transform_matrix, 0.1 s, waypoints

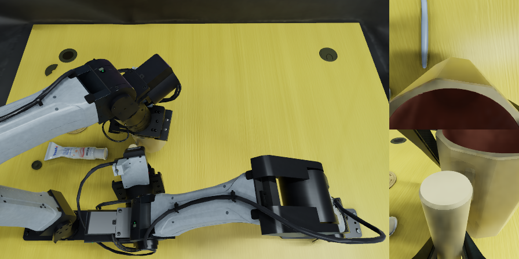R 136 128 108, 92 17 -36, 18 -98 2, 19. L 201 108 145, 25 -4 -97, -17 -99 0, 80. Camera -80 0 720, 43 -1 -90, -1 -100 0
right matrix: 0.348 0.185 0.919 0.136 0.082 -0.983 0.166 0.128 0.934 0.017 -0.357 0.108; gripper: 0.019
left matrix: 0.954 -0.168 0.246 0.201 -0.163 -0.986 -0.041 0.108 0.250 -0.001 -0.968 0.145; gripper: 0.080

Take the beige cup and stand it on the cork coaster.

right matrix: 0.341 0.193 0.920 0.135 0.082 -0.981 0.176 0.127 0.936 0.015 -0.351 0.109; gripper: 0.000
left matrix: 0.955 -0.168 0.243 0.199 -0.167 -0.986 -0.025 0.110 0.243 -0.017 -0.970 0.144; gripper: 0.039
